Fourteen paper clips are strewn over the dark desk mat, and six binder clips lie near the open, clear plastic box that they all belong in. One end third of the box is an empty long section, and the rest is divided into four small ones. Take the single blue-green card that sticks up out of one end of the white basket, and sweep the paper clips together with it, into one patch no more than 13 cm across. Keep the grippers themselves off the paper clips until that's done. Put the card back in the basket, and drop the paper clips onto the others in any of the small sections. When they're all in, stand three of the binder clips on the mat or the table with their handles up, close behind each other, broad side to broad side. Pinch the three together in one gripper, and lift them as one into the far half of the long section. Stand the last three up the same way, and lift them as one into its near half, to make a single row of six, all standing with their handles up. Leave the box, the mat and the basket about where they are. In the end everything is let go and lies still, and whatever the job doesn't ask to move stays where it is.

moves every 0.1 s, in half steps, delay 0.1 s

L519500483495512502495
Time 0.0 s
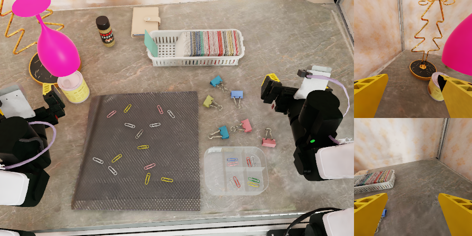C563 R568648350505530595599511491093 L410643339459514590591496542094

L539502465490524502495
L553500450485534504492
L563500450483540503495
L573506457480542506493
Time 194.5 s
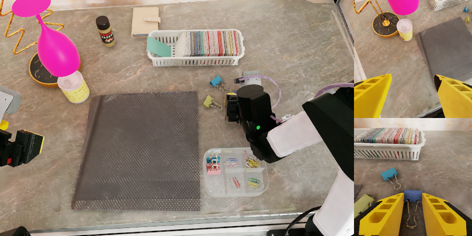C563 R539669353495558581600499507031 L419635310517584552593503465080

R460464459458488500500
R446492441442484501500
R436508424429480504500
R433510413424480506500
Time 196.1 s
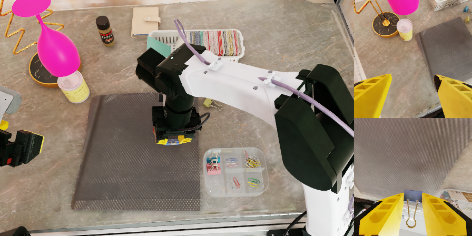C563 R492658314488595473598516512031 L419635310517584552593503465080

R516510406453512478500
R523516427466510484500
R524508445473506487500
R522502457476506489500
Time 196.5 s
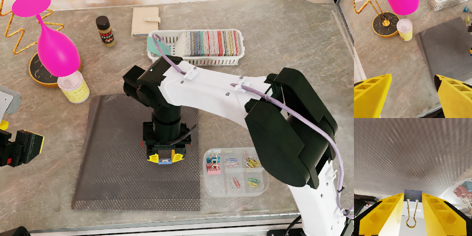C563 R490663305493591458599510507031 L419635310517584552593503465080

R514492469481504493500
R514490469481504493500
R514490469481504493500
R516490470482504491500
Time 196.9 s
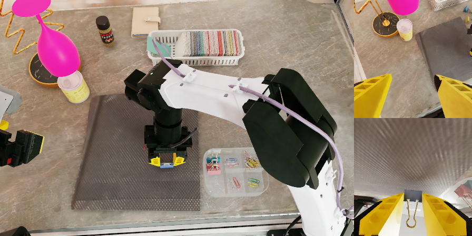C563 R490663304493590457599510506031 L419635310517584552593503465080

R517492473484504492500
R518494475486502491500
R518494480489502490500
R516496485493500492500
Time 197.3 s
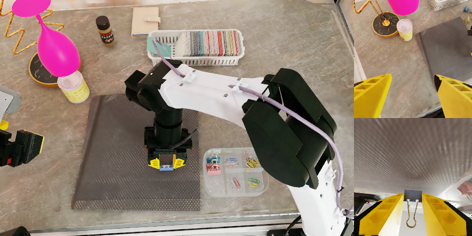C563 R490663302493588453599510504031 L419635310517584552593503465080

R513498491496500494500
R506500496
hold
hold
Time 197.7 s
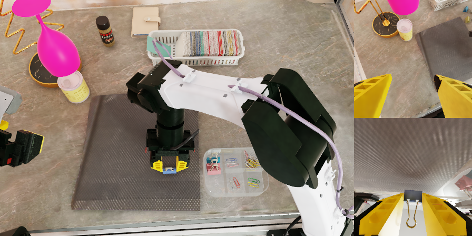C563 R492662300495587450600507504031 L419635310517584552593503465080

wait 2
R500512496
R499522488
R494530489
R485530495506500507500
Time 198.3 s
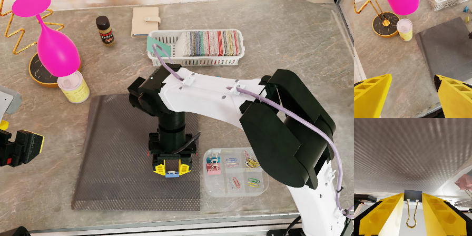C563 R494665297499586448600504504031 L419635310517584552593503465080

R481528502506500510500
R486530502506500507500
R484520506506500507500
R483514508506500507500
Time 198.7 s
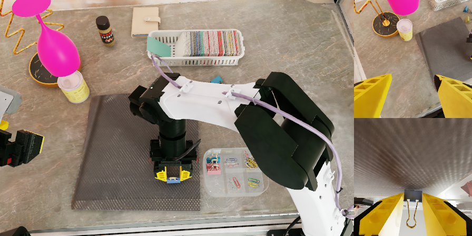C563 R494668296499586449600504504031 L419635310517584552593503465080

R484508510506500507500
R486506511506500507500
R487506509506500507500
R487506509504500506500
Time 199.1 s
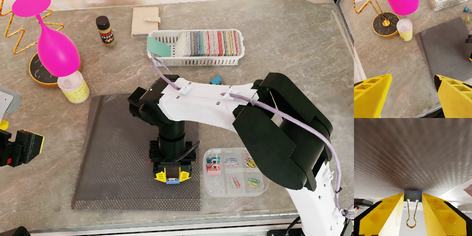C563 R494669296498586449600504504031 L419635310517584552593503465080

R488504507504500506500
R488504507504500506500
R489504508504500506500
R489500508504500506500
R489496508504500506500
R492496507504500506514
R492494507504500506500
R493494506503500504531
R506488496497500496522
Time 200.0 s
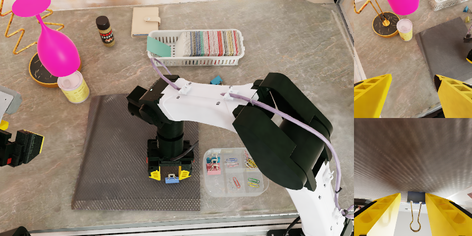C563 R492670297495587451600508504049 L419635310517584552593503465080

R513478506495500496511
R513468519495502496500
R516446527494500493500
R519428531493498492500
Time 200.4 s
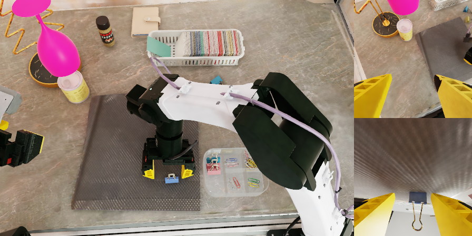C563 R491669299494588452600509504066 L419635310517584552593503465080

R516414541495496496500
R514410544498494499500
R527432564517482526495
R544458580533470551495
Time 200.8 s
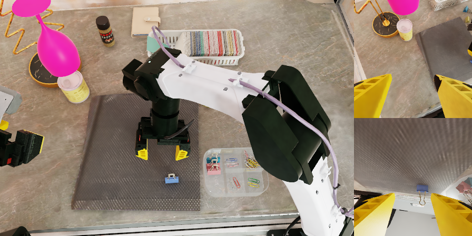C563 R487658309488589456599516504064 L419635310517584552593503465080

R556476602553458571492
R539466629573450594492
R512452647600442598492
R498446654619438594492
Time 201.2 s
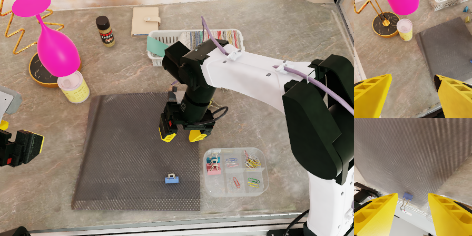C563 R501660322464589472587543523053 L419635310517584552593503465080

R509448641626440579495
R525446634628444567500
R530438618630450552500
R532428610633454541500
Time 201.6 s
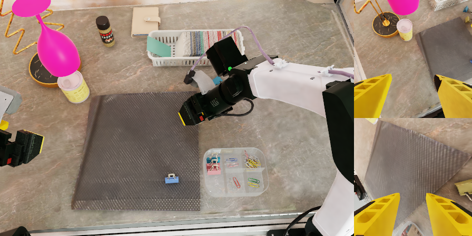C563 R508663334442582499566548557048 L419635310517584552593503465080

R533428595630460530500
R540432585625464521500
R540462565600472514500
R537488548576478507500
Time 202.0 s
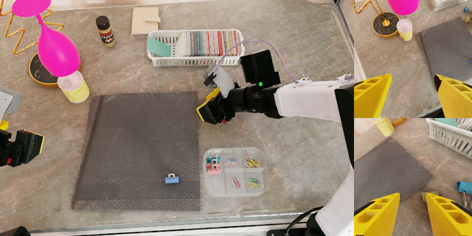C563 R517665342431568525551522583048 L419635310517584552593503465080

R514484535553484505500
R504484524536486504500
R497472521527490504500
R498468519522492504500
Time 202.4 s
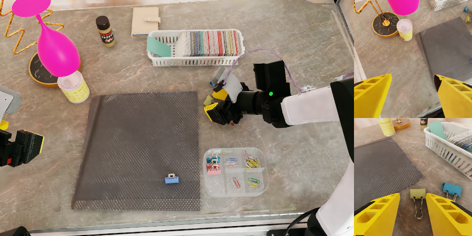C563 R521667345428561533546506588048 L419635310517584552593503465080

R501474516516496503500
R502478514514496502500
R501480512513498501500
R500484509508498502500
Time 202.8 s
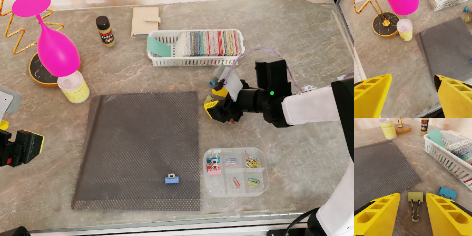C563 R521665346427559535545502590048 L419635310517584552593503465080

R499488506506498501500
R498490504
R500490504
R498492504
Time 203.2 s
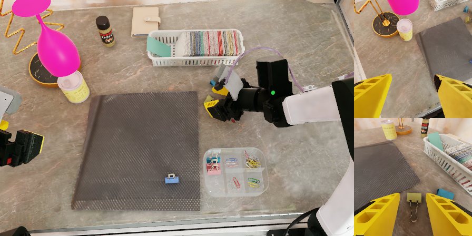C563 R521665347426558536543500590048 L419635310517584552593503465080

R498492504
R499492502
R499492502
R499492502
R499494502
R499496502
hold
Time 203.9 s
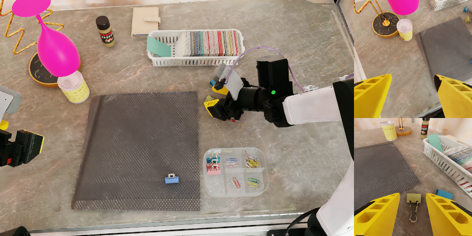C563 R521664347426557536543499590048 L419635310517584552593503465080

hold
R498514504500504500500
R497528505500506500500
R497534505502506501500
R503548504498508499500
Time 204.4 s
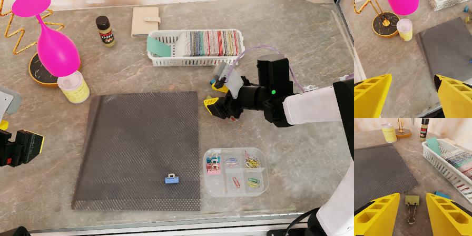C563 R520663348426555538544496590048 L419635310517584552593503465080

R504564495490508498500
R505568489486506496500
R503558488486506496500
R504550486486506496500
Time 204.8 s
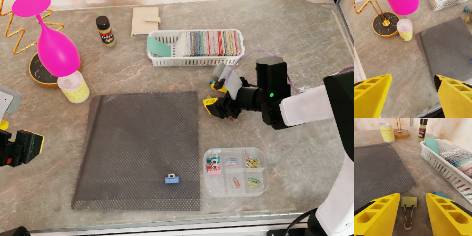C563 R520666350426554540544495589048 L419635310517584552593503465080

R504544486488506497500
R505544485486506496500
R505546485486506496500
R505546485485504495500
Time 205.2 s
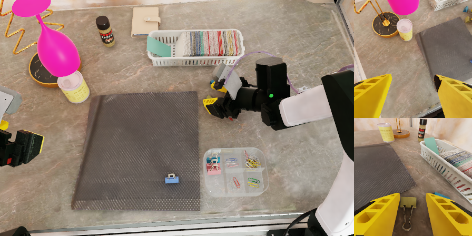C563 R520666350426553541545495589048 L419635310517584552593503465080

R505540485486504496500
R502522490493502497500
R501510494
R499504497
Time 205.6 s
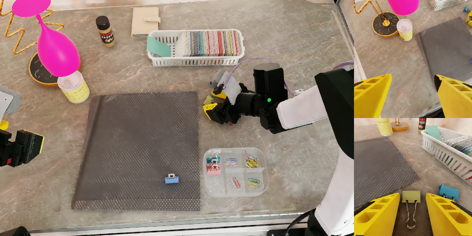C563 R521671348428557539547498589048 L419635310517584552593503465080

hold
R500502500500500500495
R500502500500500500495
R500500500500500500492
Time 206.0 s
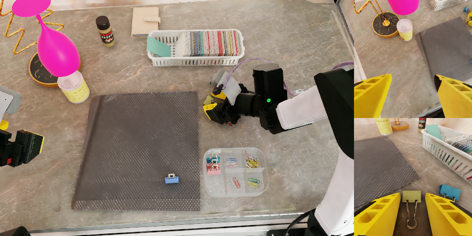C563 R521671348428557539547499588044 L419635310517584552593503465080

R500498500500500500492
R500498500500500500492
R500498500500500500492
R500498500500500500492
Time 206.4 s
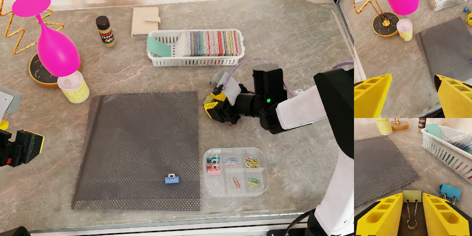C563 R521671348428557539547499588031 L419635310517584552593503465080

R500498500500500500492
R500498500500500500495
R500498500500500500495
R500498500500500500506
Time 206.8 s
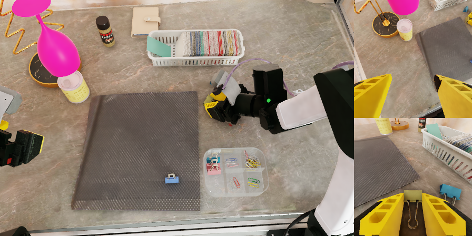C563 R521671348428557539547499588031 L419635310517584552593503465080

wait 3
R501474498498500499500
R504450495496502500500
R497440483482504496500
R488434479471506495500
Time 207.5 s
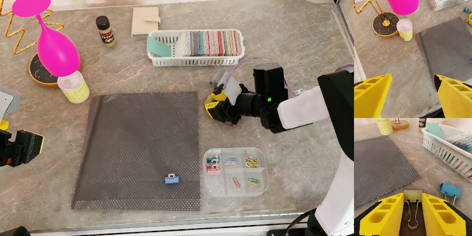C563 R521669347428559538547501588031 L419635310517584552593503465080

R473454463445512490500
R467474449423520486500
R468492432406526480500
R476500420397532474500
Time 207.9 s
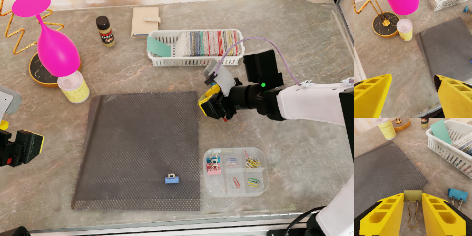C563 R515662343432569525551519584031 L419635310517584552593503465080

R480496411395538464500
R479496404395542455500
R481500394396546444500
R488508384396548435500
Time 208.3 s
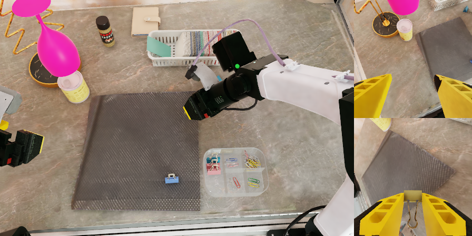C563 R505657333446584497568545558031 L419635310517584552593503465080

R501506377402550421500
R506496375409552411500
R500492378424550407500
R490488385435548408500
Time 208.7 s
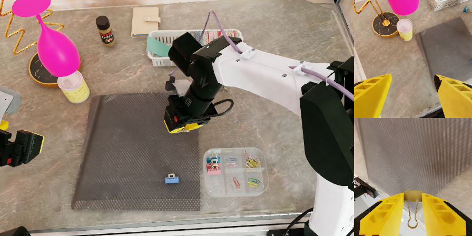C563 R497657321469591472588539529031 L419635310517584552593503465080

R495500403452538420500
R503512418461532433500
R526528435473524450500
R534536452481516465500
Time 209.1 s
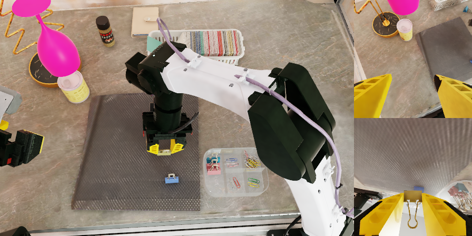C563 R489659308492590456599514509031 L419635310517584552593503465080

R532526469487510476500
R531518477489506481500
R519508487493502486500
R519508489494500489500
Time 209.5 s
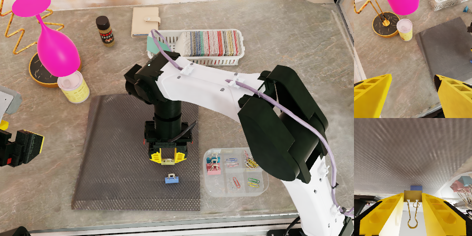C563 R491662305496588453600506504031 L419635310517584552593503465080

R519508489494500489500
R519506489494500489500
R519506489494500490500
R516506490494500490500
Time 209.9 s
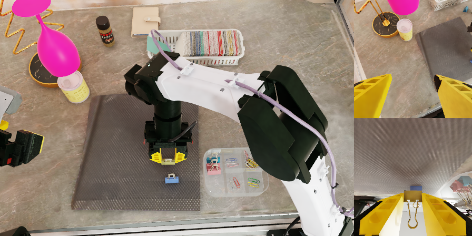C563 R491662305497588453600505503031 L419635310517584552593503465080

R514504489494500490500
R511500492494500493500
R506496496
R501494498
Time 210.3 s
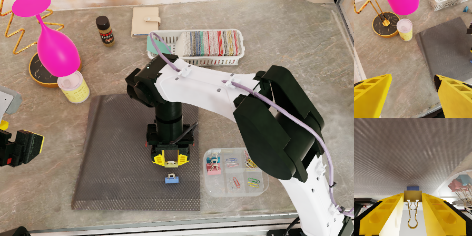C563 R493663304501587451600501503031 L419635310517584552593503465080

R499496502
R496496503
R496498503
R496498505
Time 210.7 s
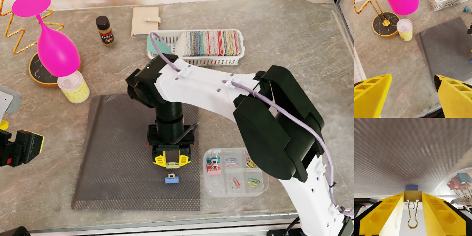C563 R494663304502587450600500503031 L419635310517584552593503465080

R496498505
R496498505
R496498503
R496498503
R496498503
R496498503
R496498503
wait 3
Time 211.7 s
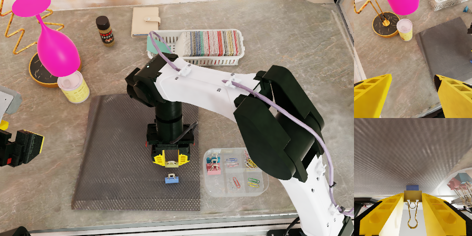C563 R493663304501587450600501503031 L419635310517584552593503465080

hold
R495508496
R494516490
R491526487501500503500
R488534483
R492536483
R496534485
R500530487
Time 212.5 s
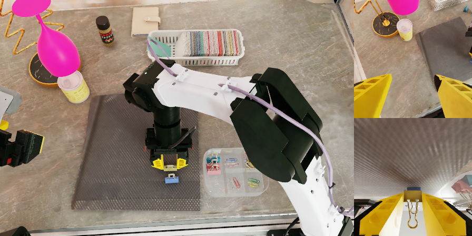C563 R492665302501587451600501504031 L419635310517584552593503465080

R504526486
R501518489
R498512490
R494508493
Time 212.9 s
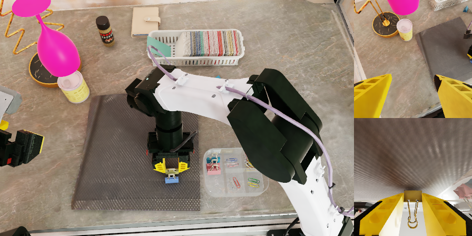C563 R493668301502587451600500504031 L419635310517584552593503465080

R497506492
R497506492
R497506492
R497502492
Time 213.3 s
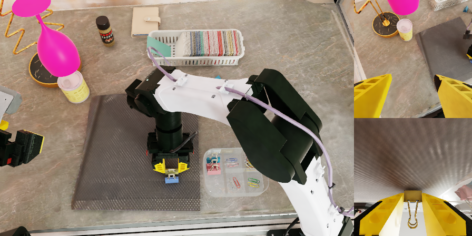C563 R493669301502587451600500504031 L419635310517584552593503465080

R495500496
R495500496
R495500496
R495500496
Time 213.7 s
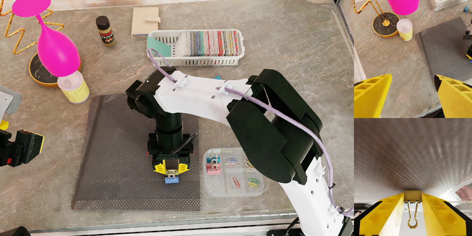C563 R493669301502587451600500503031 L419635310517584552593503465080

R498498499499500502514
R499498502
R501496503499500502531
R503494504498500499523
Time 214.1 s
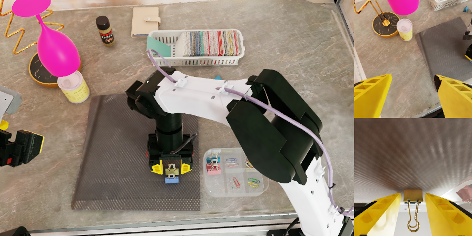C563 R493669301501587451600500503049 L419635310517584552593503465080

R504486515498500499512
R505476527
R507452537
R512436541495498496500
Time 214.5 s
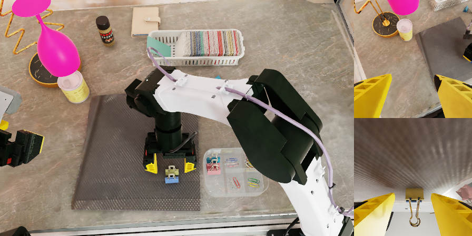C563 R492667303499588452600502503066 L419635310517584552593503465080

R511428552498496499500
R508428559502494501500
R523454584523486522495
R538478606542478542495
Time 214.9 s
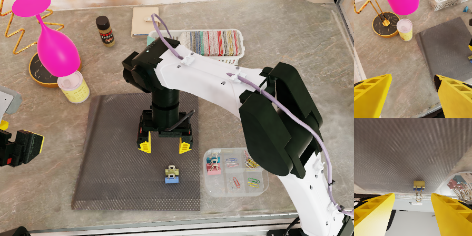C563 R489656312493589455600509502064 L419635310517584552593503465080

R551496635563472558492
R537486670584468575492
R513468692608464575494
R497460700622462569500
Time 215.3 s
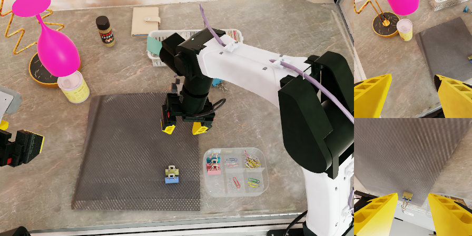C563 R501658325476593472595528511055 L419635310517584552593503465080

R505458681624464556500
R518452672622468546500
R532446657619472534500
R541436652618476527500
